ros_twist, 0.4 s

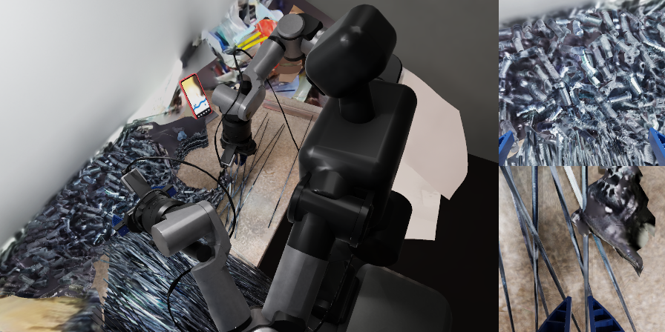R 345 -64 48, 0 -2 -100, 100 7 0, 12. L 440 322 250, 80 -21 -57, -26 -97 -1, 102. Camera -35 625 1031, 27 -55 -79, -89 -45 0

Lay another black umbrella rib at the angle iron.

right_twist: {linear: {x: 0.012, y: 0.007, z: 0.000}, angular: {x: 0.00, y: 0.00, z: 0.00}}
right_gripper: {position: 0.012}
left_twist: {linear: {x: 0.000, y: 0.000, z: 0.000}, angular: {x: 0.00, y: 0.00, z: 0.00}}
left_gripper: {position: 0.102}
